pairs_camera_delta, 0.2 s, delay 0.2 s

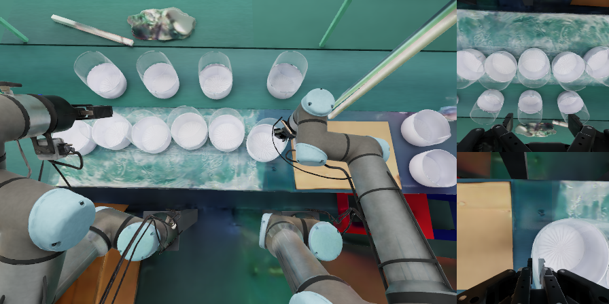R 235 -55 800, 1 23 97, -100 0 1, 12. L -358 -112 521, 0 -26 96, -100 1 0, 88. Camera 910, 0 -23 -97

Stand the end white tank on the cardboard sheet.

R: position x=+1 y=-3 z=-4 rotation rx=+0.5 ry=+0.0 rz=+0.0 grip=-12
